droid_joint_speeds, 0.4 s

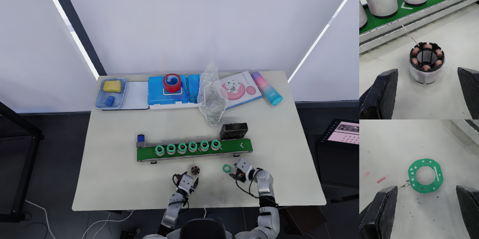R joints -24 -41 7 28 4 13 63, 314 -196 38, 39 60 -70, 83 -56 -1, 53. L joints 4 3 -23 -21 8 35 -11, 280 11 59, 78 -44 -44, -49 -87 1, 54. Camera 51 51 1084, 46 1 -89, 0 -100 -2

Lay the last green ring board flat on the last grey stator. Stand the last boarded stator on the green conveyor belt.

[-0.15, 0.15, 0.08, 0.29, -0.08, -0.14, -0.09, 0.32, -0.02, 0.00, 0.00, 0.02, 0.00, 0.00, 0.00, 0.23]
